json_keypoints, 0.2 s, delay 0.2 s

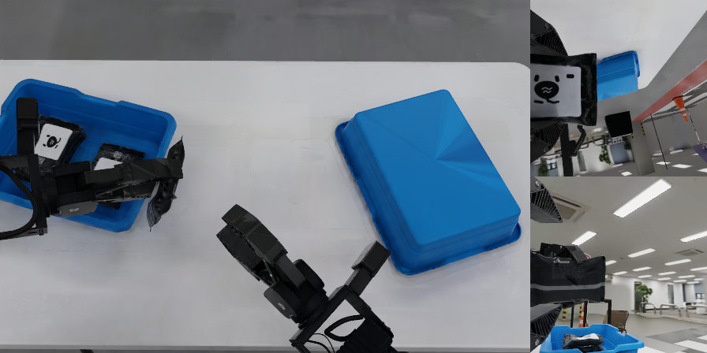R 393 49 220, 64 74 21, 13 16 -98, 90. L 456 125 210, 35 -89 -30, -15 -37 92, 69. Camera 129 -21 845, 46 2 -89, 5 -100 0
{"right": {"points": [316.0, -39.6, 195.0, 385.8, 40.0, 273.6, 400.0, 57.9, 166.4]}, "left": {"points": [413.1, 231.4, 246.0, 448.7, 108.5, 250.9, 462.4, 141.6, 169.1]}}

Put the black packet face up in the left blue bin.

{"right": {"points": [311.4, -62.5, 192.3, 381.2, 17.2, 271.0, 395.4, 35.1, 163.3]}, "left": {"points": [440.8, 257.6, 246.0, 480.8, 150.8, 201.4, 489.8, 180.7, 164.3]}}
